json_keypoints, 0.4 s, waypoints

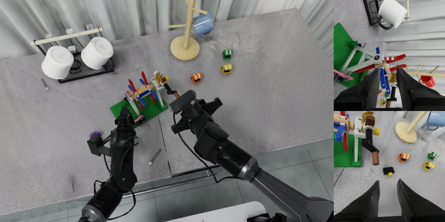R 406 -131 146, 73 -4 -68, 28 -89 35, 27. L 416 75 155, 95 -14 -26, 24 -14 96, 24. Camera 141 -2 759, 39 -7 -92, -20 -98 -1
{"right": {"points": [317.6, -125.8, 227.8, 399.1, -109.9, 138.0, 412.1, -152.1, 154.8]}, "left": {"points": [301.4, 91.7, 186.4, 421.3, 71.5, 176.1, 410.6, 77.8, 133.6]}}

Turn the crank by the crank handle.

{"right": {"points": [341.7, -84.3, 218.9, 423.5, -80.4, 128.0, 437.6, -118.9, 151.3]}, "left": {"points": [296.9, 95.9, 185.8, 414.4, 63.7, 177.1, 406.4, 77.9, 134.7]}}
